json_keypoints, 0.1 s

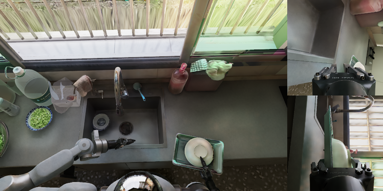R 191 -347 104, 96 28 -1, 1 1 100, 68. L 295 47 151, 23 -81 -54, 18 -51 84, 20. Camera 44 -14 1270, 45 -1 -90, -2 -100 0
{"right": {"points": [75.7, -380.5, 106.1, 190.2, -346.8, 60.3, 191.4, -346.3, 148.7]}, "left": {"points": [267.7, 144.5, 216.3, 299.1, 37.2, 168.4, 291.7, 57.7, 134.5]}}

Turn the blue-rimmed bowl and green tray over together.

{"right": {"points": [68.7, -400.0, 84.6, 182.7, -362.0, 61.5, 182.5, -362.1, 109.0]}, "left": {"points": [267.8, 144.4, 216.4, 299.2, 36.7, 169.0, 291.5, 58.0, 134.0]}}
